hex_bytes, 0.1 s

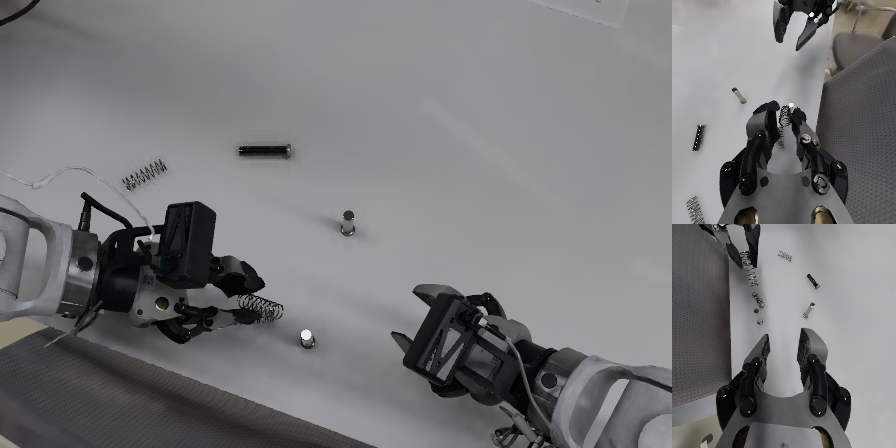R 72 795 125, -74 48 47, 49 -10 86, 39. L -84 795 140, 90 42 -8, -6 -6 -100, 16. Camera 926, 0 96 26, 100 0 0

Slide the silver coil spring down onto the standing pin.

7F180E7F18057FD811AA87EB81B7EC8017E880FFFF
